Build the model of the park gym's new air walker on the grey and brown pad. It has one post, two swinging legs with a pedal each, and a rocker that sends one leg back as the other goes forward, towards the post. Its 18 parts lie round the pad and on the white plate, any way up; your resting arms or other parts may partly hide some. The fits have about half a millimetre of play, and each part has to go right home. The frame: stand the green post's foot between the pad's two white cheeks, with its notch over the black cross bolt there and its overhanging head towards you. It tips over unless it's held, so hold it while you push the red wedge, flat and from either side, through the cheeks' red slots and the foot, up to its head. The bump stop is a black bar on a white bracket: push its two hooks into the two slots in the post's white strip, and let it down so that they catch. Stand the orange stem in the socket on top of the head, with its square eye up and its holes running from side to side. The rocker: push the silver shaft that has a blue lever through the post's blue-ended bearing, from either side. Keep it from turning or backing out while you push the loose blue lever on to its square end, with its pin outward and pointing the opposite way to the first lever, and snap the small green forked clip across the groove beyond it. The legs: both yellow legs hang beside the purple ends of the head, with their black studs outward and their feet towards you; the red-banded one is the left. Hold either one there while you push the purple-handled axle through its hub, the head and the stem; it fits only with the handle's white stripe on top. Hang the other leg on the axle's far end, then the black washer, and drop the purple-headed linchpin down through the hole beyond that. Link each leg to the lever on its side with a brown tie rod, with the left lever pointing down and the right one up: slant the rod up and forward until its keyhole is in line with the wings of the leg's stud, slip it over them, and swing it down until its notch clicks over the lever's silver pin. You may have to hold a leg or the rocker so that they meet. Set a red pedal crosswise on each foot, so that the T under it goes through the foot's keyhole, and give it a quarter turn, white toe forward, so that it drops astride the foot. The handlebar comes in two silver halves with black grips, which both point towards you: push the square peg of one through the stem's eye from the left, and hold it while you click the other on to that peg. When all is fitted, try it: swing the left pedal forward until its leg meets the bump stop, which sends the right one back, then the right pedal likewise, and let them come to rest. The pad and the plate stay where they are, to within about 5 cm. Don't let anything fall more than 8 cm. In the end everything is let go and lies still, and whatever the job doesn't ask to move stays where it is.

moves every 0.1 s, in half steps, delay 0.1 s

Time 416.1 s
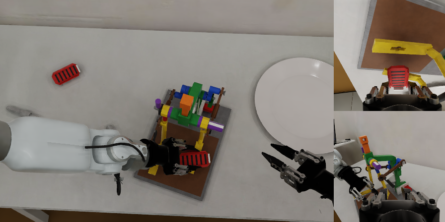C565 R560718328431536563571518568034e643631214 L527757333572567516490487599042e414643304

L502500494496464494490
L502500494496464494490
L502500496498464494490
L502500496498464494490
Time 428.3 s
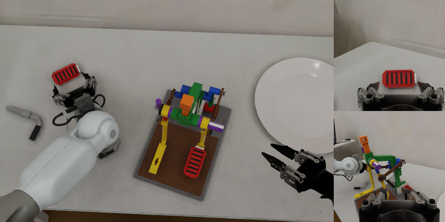C565 R560718328431536563571518568034e643631214 L428766399452543576585501553089e419699271

L495502512
L495504512
L493506514
L493506514
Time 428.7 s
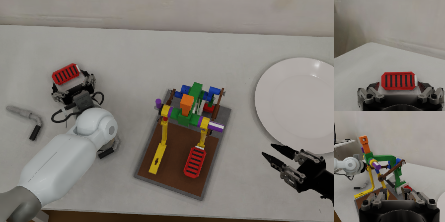C565 R560718328431536563571518568034e643631214 L426767401452543577585501553089e420698272

L497502508
hold
hold
hold
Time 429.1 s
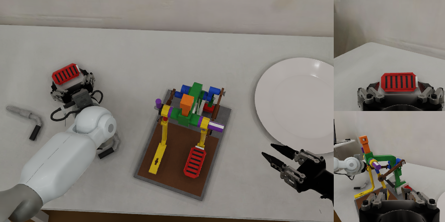C565 R560718328431536563571518568034e643631214 L426768402452543576585501553089e421698273

hold
L498502506502500500500
L497504510
L495506510
L495504510
L495506508
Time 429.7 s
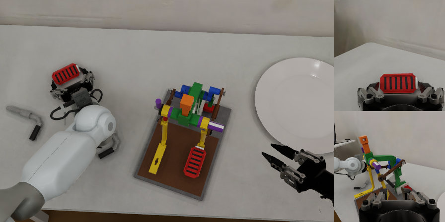C565 R560718328431536563571518568034e643631214 L425768404452543577585500553089e422698274

L495506508
L493506511
L493504511
L494502506
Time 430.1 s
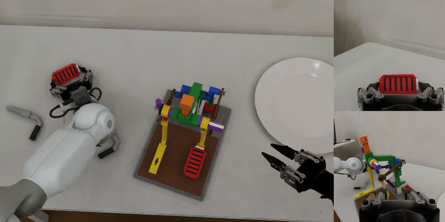C565 R560718328431536563571518568034e643631214 L424770406452543577585500553089e423697276

hold
hold
hold
L502500500500498498460
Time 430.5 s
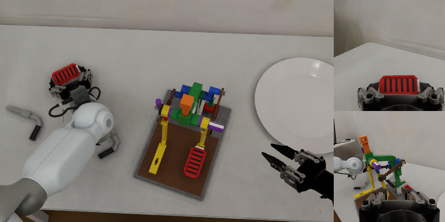C565 R560718328431536563571518568034e643631214 L423770406452543577585500553089e424697276

L502500500500498498460
L500500500500500500460
L498500500500500500460
L498500500500500500460
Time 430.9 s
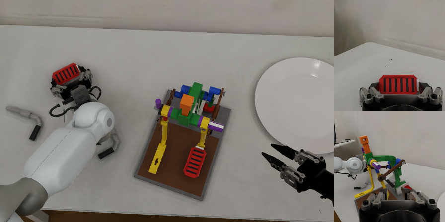C565 R560718328431536563571518568034e643631214 L424770407452543577585500553084e424697276

L498488500
L498476500
L502460500
L506452500
